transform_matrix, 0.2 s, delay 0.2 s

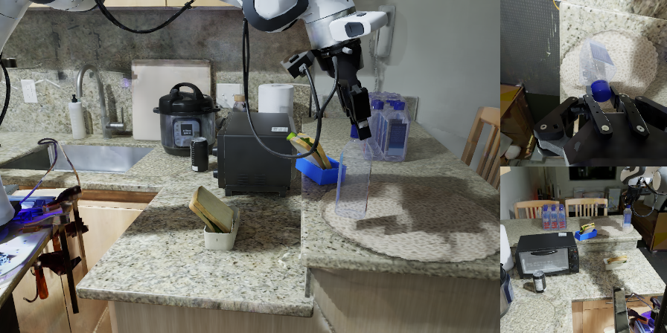R 813 -201 327, 32 -6 -95, 11 99 -3, 31. Camera 516 -901 512, 12 94 -33, 99 -12 0
matrix: -0.942 0.106 0.317 0.813 0.092 0.994 -0.059 -0.201 -0.321 -0.027 -0.947 0.327; gripper: 0.031

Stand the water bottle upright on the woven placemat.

matrix: -0.935 0.111 0.337 0.851 0.106 0.994 -0.034 -0.220 -0.338 0.004 -0.941 0.308; gripper: 0.000
